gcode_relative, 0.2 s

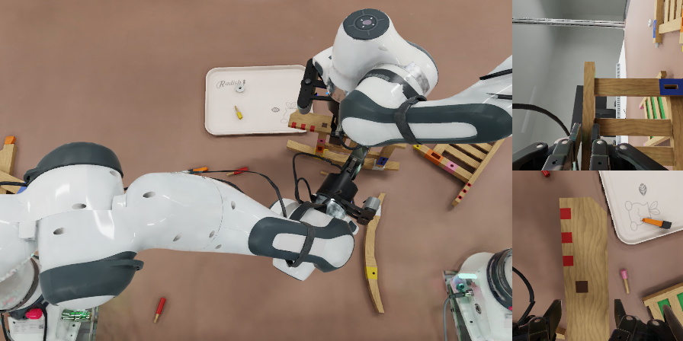R 340 -170 178, -2 -4 -100, 97 -25 -1, 59. L 301 -231 185, 83 -55 3, 0 -5 -100, 12. Camera -82 7 1034, 35 2 -94, -1 -100 -2

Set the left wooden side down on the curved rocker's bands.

T1 G91 G1 X-0.1 Y-0.1 Z0.4 A0.0 B0.0 C0.0 S59.3
T2 G91 G1 X0.0 Y0.0 Z0.0 A0.0 B0.0 C0.0 S0.1
